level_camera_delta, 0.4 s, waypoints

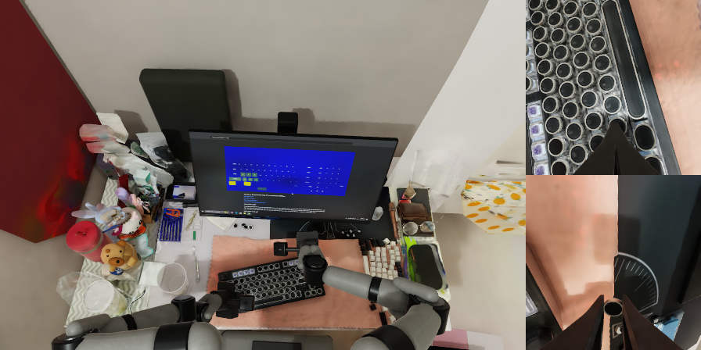R 124 1189 398, -1 87 49, -3 -49 87, 14. L -81 1194 217, 59 78 19, -4 27 -96, 0. Camera 1241, -1 87 49, 100 2 0

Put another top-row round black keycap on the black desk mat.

R538530535520509501495 L499505497499500501500
